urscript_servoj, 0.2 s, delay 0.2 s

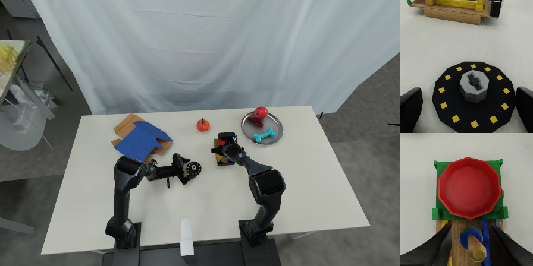R joints -9 101 -54 -25 21 39, 393 -187 83, 51 0 -86, 1 -100 0, 35. L joints -27 124 -42 54 -53 -14, 321 -3 12, 32 -82 -47, -93 -37 1, 90. Camera -149 -11 1054, 56 -4 -83, -3 -100 3
servoj([-0.1560, 1.7703, -0.9467, -0.4372, 0.3662, 0.6787]) # right
rq_move(165) # right
servoj([-0.4638, 2.1578, -0.7312, 0.9438, -0.9319, -0.2442]) # left
rq_move(25) # left

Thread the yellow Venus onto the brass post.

servoj([-0.1035, 1.6089, -0.9174, -0.3648, 0.5051, 0.6223]) # right
rq_move(168) # right
